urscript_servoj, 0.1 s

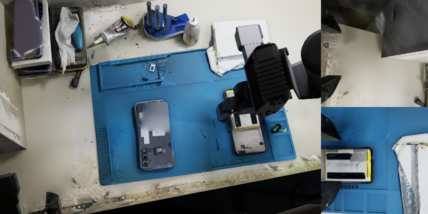R joints -62 -54 92 -103 -141 29 -63, 345 -201 21, -1 0 -100, -5 -100 0, 79. L joints 41 18 11 -149 54 71 46, 237 285 56, 48 17 -86, 12 -98 -13, 80. Camera 151 29 852, 28 -5 -96, -19 -98 0
servoj([-1.0846, -0.9370, 1.6078, -1.7982, -2.4549, 0.5099, -1.1068]) # right
rq_move(69) # right
servoj([0.7076, 0.3170, 0.1932, -2.5939, 0.9489, 1.2327, 0.8092]) # left
rq_move(66) # left

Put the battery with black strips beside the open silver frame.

servoj([-1.1006, -0.9320, 1.6017, -1.7808, -2.4668, 0.5278, -1.1081]) # right
rq_move(71) # right
rq_move(69) # left
